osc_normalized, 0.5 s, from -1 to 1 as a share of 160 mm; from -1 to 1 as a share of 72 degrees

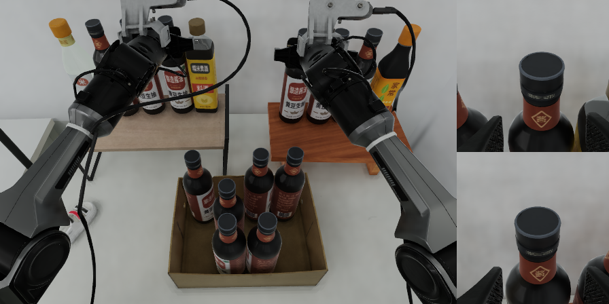R 527 -141 362, 92 -5 -40, -6 -100 -2, 50. L 540 155 385, 94 1 -35, 2 -100 2, 51. Camera -1 -3 708, 61 4 -79, 2 -100 -4

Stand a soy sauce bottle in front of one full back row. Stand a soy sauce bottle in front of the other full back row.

[-0.374, -0.029, -0.182, 0.012, 0.006, 0.239, -0.09, -0.525, -0.124, -0.234, 0.005, 0.037, -0.217, -0.09]
